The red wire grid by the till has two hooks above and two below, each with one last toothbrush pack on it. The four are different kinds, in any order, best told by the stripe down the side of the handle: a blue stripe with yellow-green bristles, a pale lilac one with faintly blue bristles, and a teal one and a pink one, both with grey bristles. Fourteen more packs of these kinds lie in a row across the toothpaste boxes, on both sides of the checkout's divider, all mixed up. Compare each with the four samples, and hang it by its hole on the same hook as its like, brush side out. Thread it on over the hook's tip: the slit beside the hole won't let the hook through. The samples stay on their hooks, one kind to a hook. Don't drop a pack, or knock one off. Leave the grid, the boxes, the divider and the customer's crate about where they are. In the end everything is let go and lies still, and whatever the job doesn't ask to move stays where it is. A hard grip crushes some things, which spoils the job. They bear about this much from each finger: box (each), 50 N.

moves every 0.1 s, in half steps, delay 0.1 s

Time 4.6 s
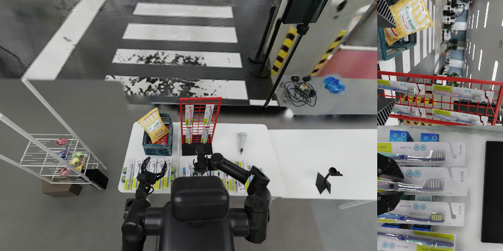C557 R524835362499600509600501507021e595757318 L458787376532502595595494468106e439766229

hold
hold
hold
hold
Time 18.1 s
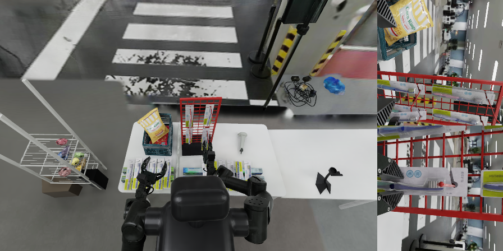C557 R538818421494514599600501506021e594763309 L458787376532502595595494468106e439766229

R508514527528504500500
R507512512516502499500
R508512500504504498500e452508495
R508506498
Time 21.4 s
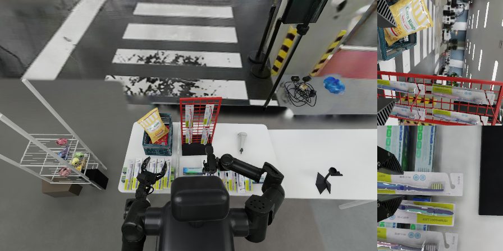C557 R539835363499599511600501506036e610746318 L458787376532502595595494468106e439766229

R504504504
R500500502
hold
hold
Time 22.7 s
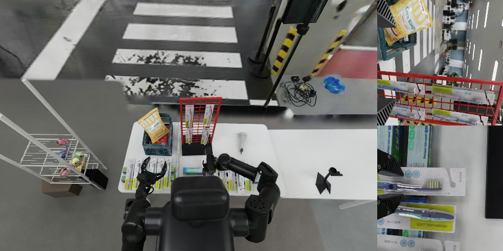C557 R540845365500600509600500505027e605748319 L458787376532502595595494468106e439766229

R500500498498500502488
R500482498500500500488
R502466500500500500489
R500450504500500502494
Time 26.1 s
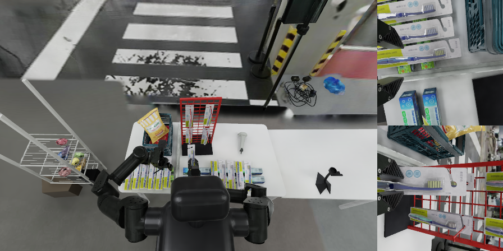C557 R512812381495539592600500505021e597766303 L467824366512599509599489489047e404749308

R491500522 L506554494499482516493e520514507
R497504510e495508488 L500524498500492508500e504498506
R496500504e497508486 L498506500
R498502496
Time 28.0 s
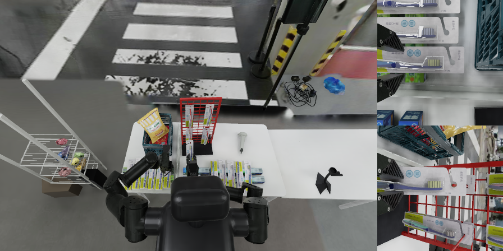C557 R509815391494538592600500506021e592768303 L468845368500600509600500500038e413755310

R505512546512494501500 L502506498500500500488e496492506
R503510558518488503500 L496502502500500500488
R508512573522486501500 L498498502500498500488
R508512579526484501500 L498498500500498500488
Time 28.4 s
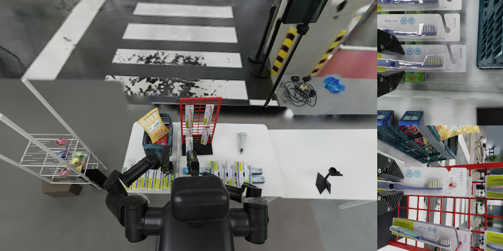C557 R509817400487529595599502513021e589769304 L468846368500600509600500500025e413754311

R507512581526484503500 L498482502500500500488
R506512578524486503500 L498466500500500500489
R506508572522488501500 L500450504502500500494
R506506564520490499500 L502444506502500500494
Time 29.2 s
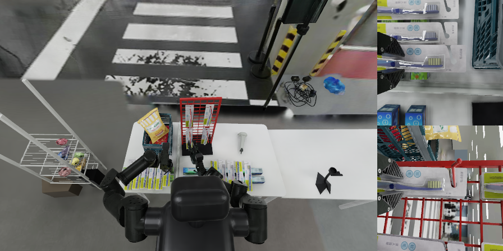C557 R509820421471505596596500529021e572770308 L468836368500600509600500500021e410752311

hold
hold
hold
hold
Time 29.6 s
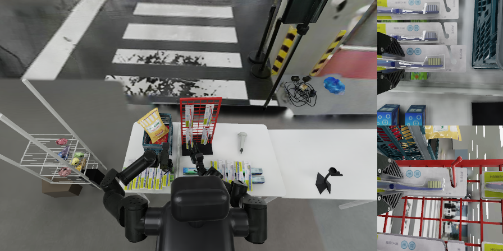C557 R509820422471505596596500529021e572769308 L468836368500600509600500500021e410752311

hold
R500500498500500500516 L500492496
R500500498500500500516 L500484492502500500500
R501500486502494494514 L501472490506500500500
R505502474503488488506 L503466484508500500500
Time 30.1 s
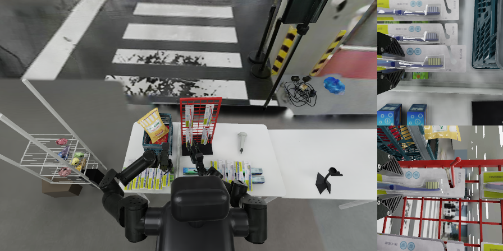C557 R509819421471504595596499529032e574769308 L468834367500599510600500500021e408751310

R515506449504472470500 L509452478512500499500e465476482
R520504431507458456500 L513442475516502499500e459470478
R534504426507452448500 L521434477526504499500
R532502426507446446500 L531434480534504498500
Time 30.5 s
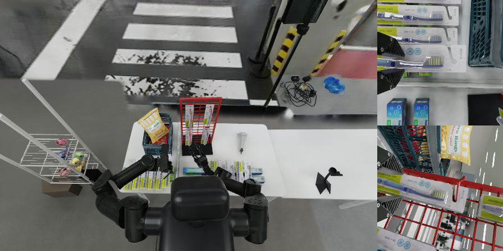C557 R512821411452511587584476549036e593764308 L469824364500598521600500500021e402747306

R538502432509446446500 L541442482536506496500
R544504438509446444500 L545450489538506498500
R543506440509446444500 L548464495538504498500
R545504445509448444500e562430500 L550476495536504496500
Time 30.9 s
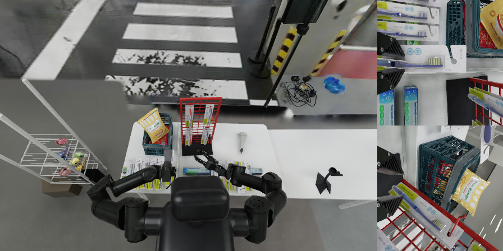C557 R520823396430531564543447573036e614749310 L476812364501588548600500498021e398748299

R547506447509448444500e550436497 L552486499534504496500e513526483
R547504451509448446500 L550490501532506496500e519530485
R547504457511448447500 L552496505530506498500
R547506455511448445500 L550500509530504498500
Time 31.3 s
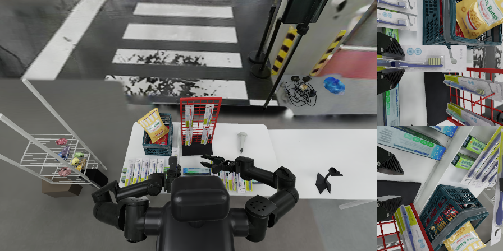C557 R529826384428558538488436576036e624736311 L485807366504571570600499494021e401754295

R547508457509448444500 L551508515530504498500
R545506456509446444500 L551512519530504498500
R542508458509446446500 L557518527530502498500
R542510458509446446500 L558522533532502498500e559550479
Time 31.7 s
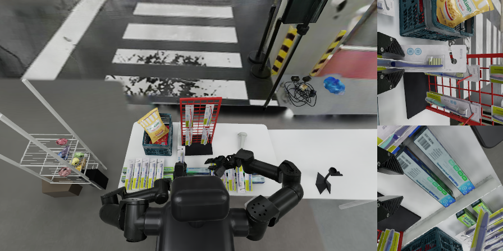C557 R539829375447583517436448557036e625727314 L495806372507551586600500492021e409762292

R538514460509446444500e482488527 L556528537522502499500e561546487
R534514462509446444500e476494531 L546534539512500501500
R526516467507448450500 L534520544508500498500
R524520471507450452500 L524518539
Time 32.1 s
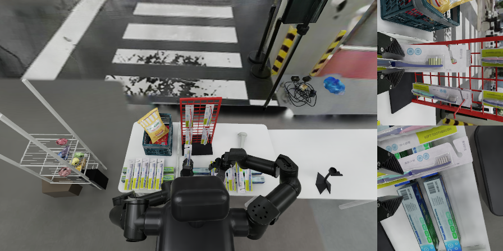C557 R549833367480598508405478523036e622724320 L506811379509538592600500490021e419769291

R515518483504464466500 L512512531
R503514488501478480500 L505506522
R504508498501490490500 L501502512
R500504496 L502500506
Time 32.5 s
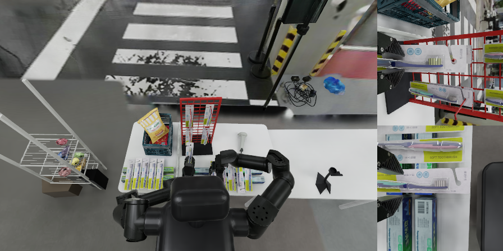C557 R551835364499600509400499501036e615724326 L508813384509538592599500490021e423771293

L504498502
hold
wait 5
R500520498 L500504508
R502542494 L499510514
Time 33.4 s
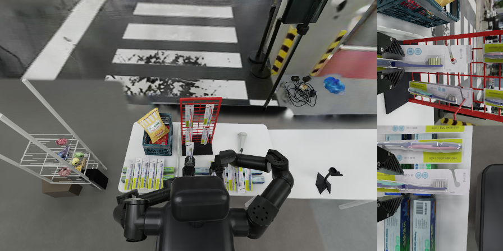C557 R551836364500600509400500500036e615724327 L508813385509537592600500490021e424771293

R502548492 L499510518
R502542494 L499510518
R500526500500500500494 L499508520
R502516498500500500494 L499510520
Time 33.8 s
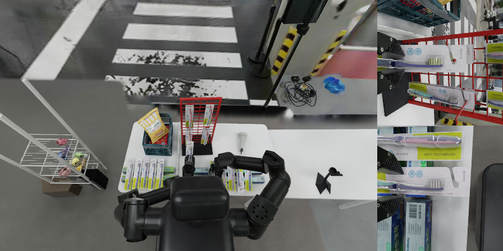C557 R551844364500600509400500499035e612727327 L508816388509537592599500490021e425771294

R500506500500502500488 L498510528504500500500
R500504500500502500488 L498510536508500500500
R500502500500500500488 L497510554518498499500
R500500498500500500488 L498512568526498499500
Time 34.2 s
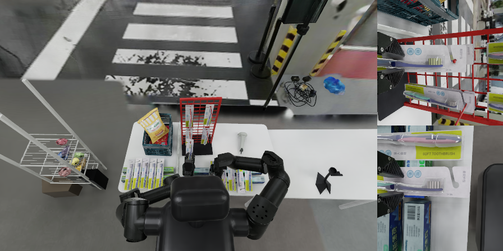C557 R552845364500600509400500499023e612728327 L508817394510533594599500490021e429772296

R500482498500500500488 L496518574530498500500
R500466498500500500489 L493516580530496500500
R500450504502500502494 L494516574528496500500
R498444506502500502494 L494512568526496499500
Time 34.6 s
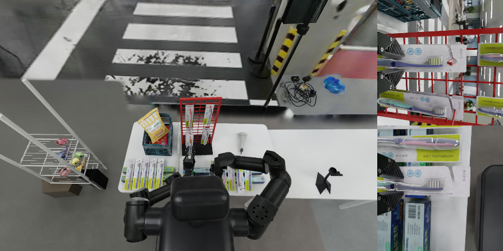C557 R552841363501600509400501499021e613726327 L509819409509512599600499491021e441774299

R500464504500502500494 L492512540514498503500
R498486504500500500504 L491508514
L494500502
hold
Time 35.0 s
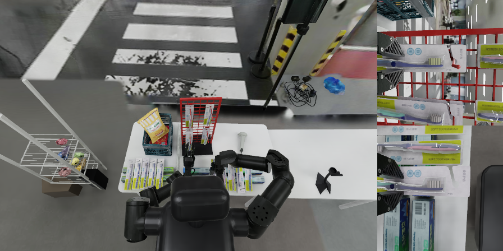C557 R552835363500600509400500500021e615724326 L508820416508503600600500492021e453774302

hold
hold
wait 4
R500492502500510506500 L500502500498500500517
R498482502499520512500 L500502498498500500517
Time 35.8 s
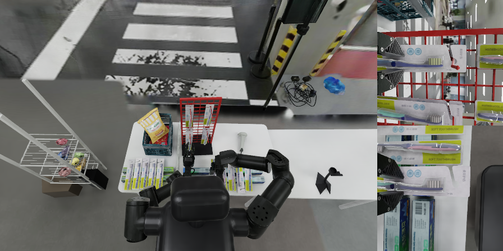C557 R551835363500600509400500500021e616723325 L508820416508503600600501492022e452774302

R496468502501540524500 L499500486496498500514
R492460502500556534500 L496504472494498500506
R492456502498566540500 L483504441486500499500
R490456503498570542500 L465506418476500499500
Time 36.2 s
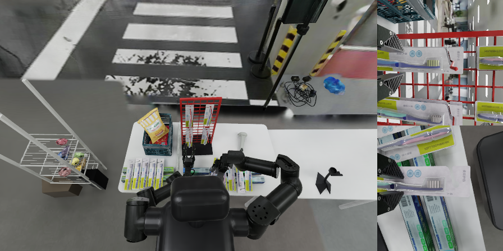C557 R550828365484598511407481532021e624723317 L506820412507507600600501493036e446774300

R490458503498570542500 L435504406466500498500
R490462503498568542500 L415500405460500498500
R490464503498568542500 L395498414460500500500
R490466503498570542500e523514441 L390496426460500500500
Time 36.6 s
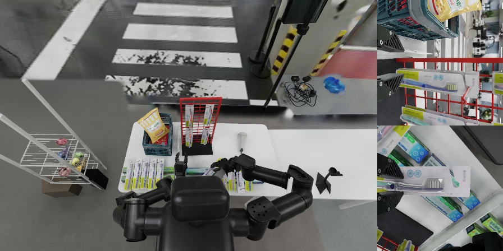C557 R547819367463589525444457571021e633723304 L490823395505532595600499495037e420769291

R490468505498570542500e517516451 L381498437460500500500
R488472505498568542500 L377496443460500500500
R490474507498568540500 L373498449460500502500
R490474507498568542500 L374498455460500502500e421396475
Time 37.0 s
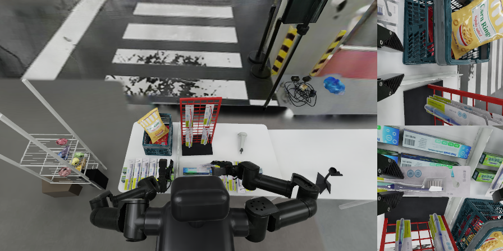C557 R545812370454576546501449586021e636725295 L465825381504559580600498497037e397751286

R489478511498568542500 L370498458460498502500e437394478
R491482514496568542500 L368500462462498502500
R487488515496566542500 L366504466460498504500
R489492519498568542500 L362506468458498504500
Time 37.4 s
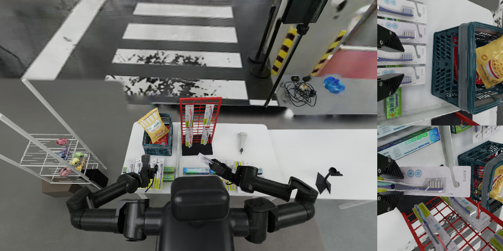C557 R543807374462563567557459571021e635732293 L439827371503581558600497498037e384730283

R491502522498568542500e465580482 L357504478460498504500
R491510524497568544500e453592479 L355508478458496506500
R492526528496566542500 L369512482458496504500
R494538532496562538500 L386514489460496502500
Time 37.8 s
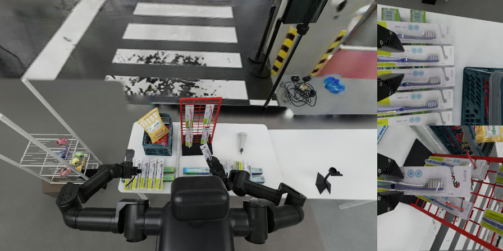C557 R542806380482554582593483532021e627746291 L411831363501596529600500500037e382721285

R494538528496542528500 L430514498470494500500
R497538520497524518500 L466510506480494499500
R503522512498512506500 L492506506492500500500
R502508502 L500502504
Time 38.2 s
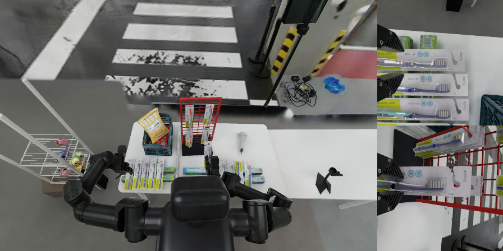C557 R541813386495553584600500506021e618758289 L398833362499600510600500503037e385728293

L504500500
L504500498
L504500498
L504500498
L504500498
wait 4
R500506506 L502520502
R499512514 L502538506
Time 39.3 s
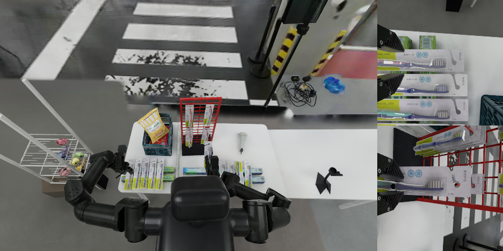C557 R541813386496554584600500505021e617759290 L398834362499600510600501502037e386729294

R499514518 L502548506
R499510520 L500544504
R499508520 L500538504
R499508520 L500532502
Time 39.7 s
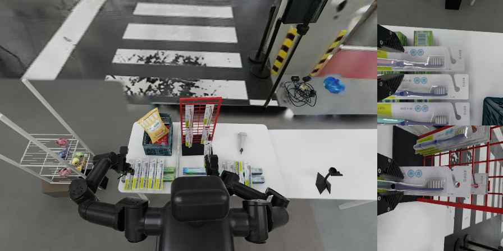C557 R541816389496554584600500505021e615760291 L398842363499600509600500502037e388733296

R498510528504500500500 L498522502498500500494
R498510536508500500500 L498514502500500500494
R497512556520500501500 L498506502500498500488
R496516572532500502500 L498502500500498500488
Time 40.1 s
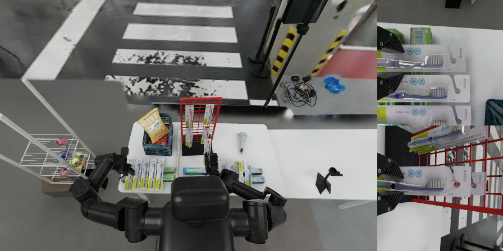C557 R540817396495550587600500505021e612762292 L398846364500600509600500502032e390735297

R497522580536502502500 L498500498500500500488
R497522584538502502500 L500498500500500500488
R500518578534502500500 L498482500500500500488
R502516572530502500500 L498466500500500500489
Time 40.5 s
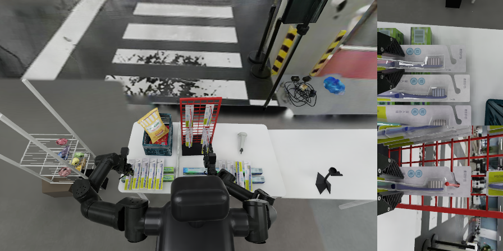C557 R539819412494525597600501505021e600768294 L399846363500600509600500502021e390735297

R504510542516500499500e441518511 L496450504502500500494
R505508514 L496444506502500500494
R506502500 L496464504502500502494
L498486506502500502504
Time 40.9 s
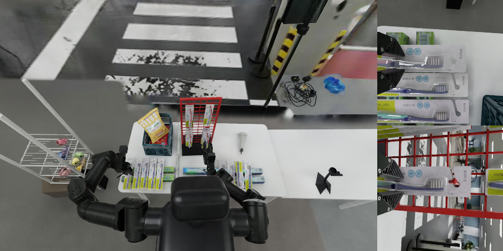C557 R540821420495515599600500505021e590772296 L398837363500600509600500502021e387731295

hold
hold
hold
R500500500500500500516 L502482498504500498500
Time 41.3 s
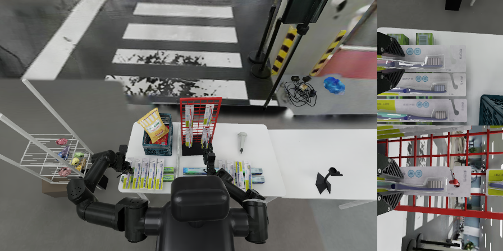C557 R539821420495515599600500505021e590772296 L398836364500600509600500502021e387730294

R500500498500500500516 L506466494510500499500
R500500494500500500514 L526434494524502499500
R501502488498500500506 L553412491534504500500
R508504472490502499500 L577402490540506500500
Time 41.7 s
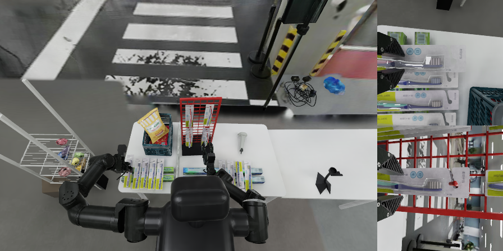C557 R539821419495515599600500505035e591771296 L402826365501597523600499502021e382720287

R511504457484502499500 L595406491540508498500
R516502439476500501500 L609412490540508498500
R520506425468500500500 L610416498540506498500
R529504422462500500500 L616420501540506496500
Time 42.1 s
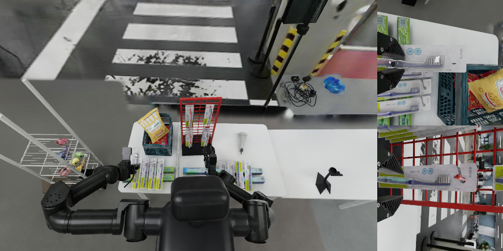C557 R542822409497530595600500503036e601769292 L420806367501585552600499499021e379700278

R530502426460500500500 L614420505540506496500
R536500430460500500500 L618422507538506496500
R538502432460500500500e553464485 L620424511538506494500
R542504436460500500500e545466491 L621424515538504494500
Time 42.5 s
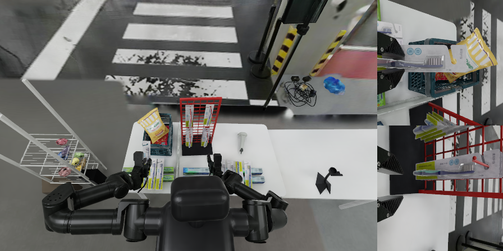C557 R549825393497557582600501503036e615761288 L442788370504565576600500495021e379702278

R545504441458502500500 L621428517536504494500
R547506445456502497500 L625426521536506494500
R547504449458502498500 L621424525536504494500
R549506453458502498500 L623424529536504494500e572660534
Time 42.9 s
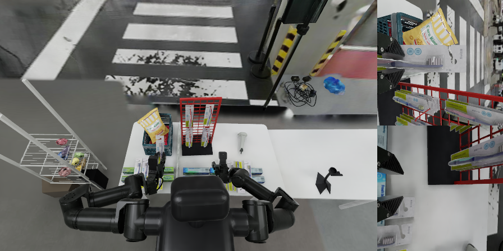C557 R557828378498581559600502501036e622754289 L465773375507542591600500492021e384727284

R551510453456502497500 L623426529534504496500e592654535
R550512461458502498500 L616432535530502496500
R548516465458502498500 L620430539528502496500
R538520474464502498500 L614440541518502499500
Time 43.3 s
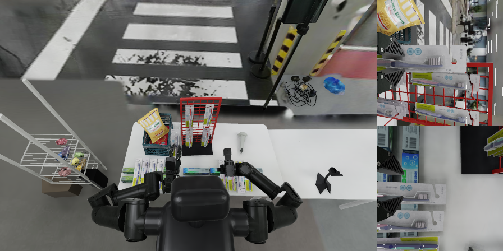C557 R566832367498596529600502500036e624750294 L490758381510519598599500490021e402754293

R527520484470502498500 L608446544508502500500e631564564
R515518491478502499500 L574464542e600544538
R510512501488502497500 L538482536
R504506502 L511496521
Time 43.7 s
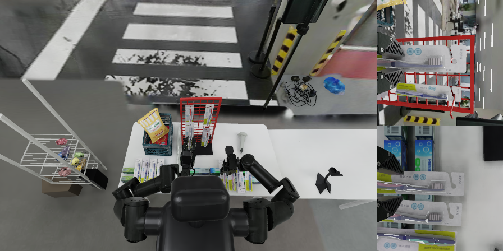C557 R570835363500599510600500499036e621749300 L508749389511513599599500489021e423766303

L504496508
hold
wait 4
R500520502 L500506508
R500542504 L499510514
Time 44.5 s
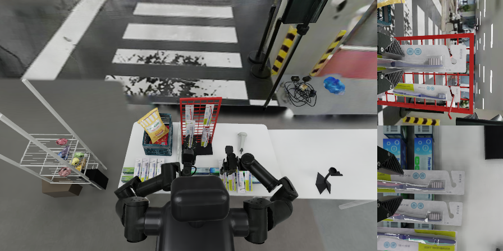C557 R571836363500600509600500498036e620749301 L509749391511513599599500489021e425767304

R500546500 L497510518
R500540498 L497510518e511512487
R500526498498500500494 L495510520e511514485
R500514498498500502494 L495514518
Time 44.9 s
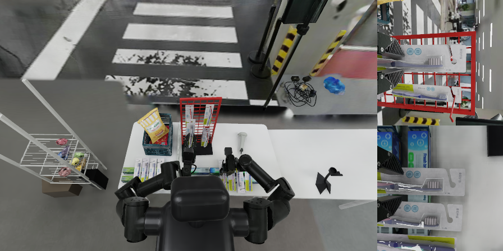C557 R571844364500600509600500498035e618751302 L509751394511512599599501489021e426767304

R502506500500500502488 L495512524500498500500
R502502502500500500488 L498510530502496500500
R502498500500500498488 L497506544508492498500
R502498500500500498488 L501504554512490499500
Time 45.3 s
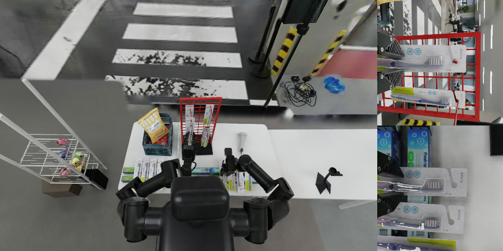C557 R571845364500600508600500499024e617752302 L508753400509511599600500491021e428768304

R498482500500500500488 L503508560512488501500
R498464500500500502489 L502506564514488501500e543510511
R502450504502500500494 L503506560512490499500e541508510
R506444506502500498494 L499510554510490499500
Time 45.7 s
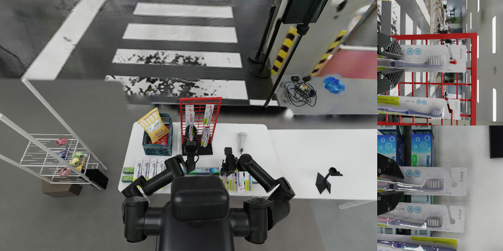C557 R570841363500600508600501499021e618751302 L509753412501501600600500499021e434769306

R502466504502500500494 L496504532506492500500
R504488506502500500504 L502504508
hold
hold
